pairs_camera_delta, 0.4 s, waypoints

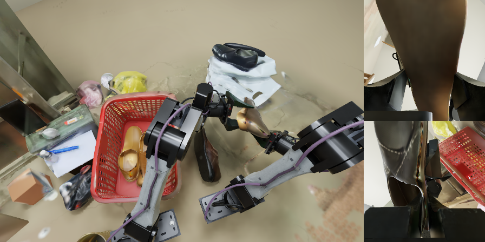R 252 32 680, -63 -50 59, -35 87 35, 5. L 240 -20 703, 99 4 12, 9 -87 -49, 72. Camera 895, 0 -48 -88

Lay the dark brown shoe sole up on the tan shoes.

R: rotation rx=+0.0 ry=+0.1 rz=+0.1 grip=-5 | L: grip=-41
